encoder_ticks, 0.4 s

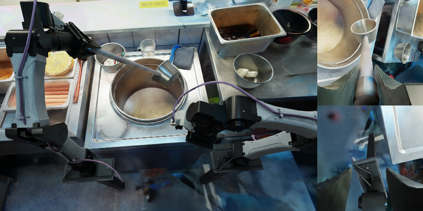R joints 78 67 73 -76 1 3, 43 -140 475, 8 35 -93, 96 -27 -1, 54. L joints -2 93 124 -73 25 -45, 351 229 660, 65 -46 -61, 22 -65 73, 26. Camera -171 20 1152, 48 -2 -88, -6 -100 -2
2932,2805,2884,1184,2055,2084,54,2021,3107,3457,1212,2338,1539,26

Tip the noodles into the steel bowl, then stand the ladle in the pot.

2932,2805,2884,1184,2055,2084,56,1913,3086,3270,1303,2094,1552,0
